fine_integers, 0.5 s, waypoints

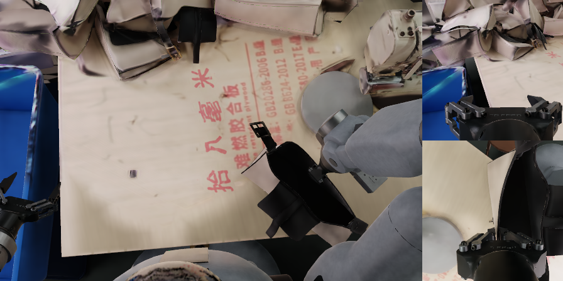R 255 -299 147, 0 0 -100, -59 81 0, 9. L 295 331 162, 76 -24 -60, -30 -95 1, 102. Camera 83 -38 1264, 23 -2 -97, -9 -100 0
25528,-29882,14703,9742,-29861,-26,871,29534,33092,16213,26588,-4001,13305,10180

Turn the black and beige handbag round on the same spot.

28939,-29247,13902,15429,-27404,8,0,29534,33092,16213,26588,-4001,13305,10180
